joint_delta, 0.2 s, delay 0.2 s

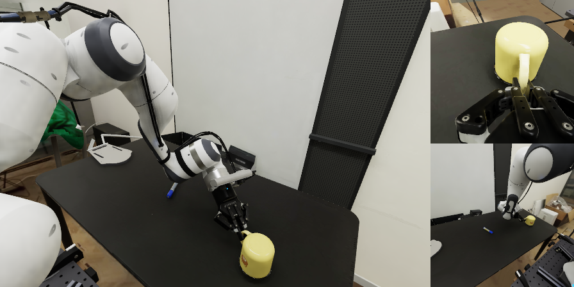R joints 31 51 -29 -107 -26 117 -39, 492 -141 66, -38 -75 -54, -89 45 2, 14. Camera 38 -313 603, 77 48 -43, 54 -84 3

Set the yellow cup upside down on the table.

R497555509553506476504491
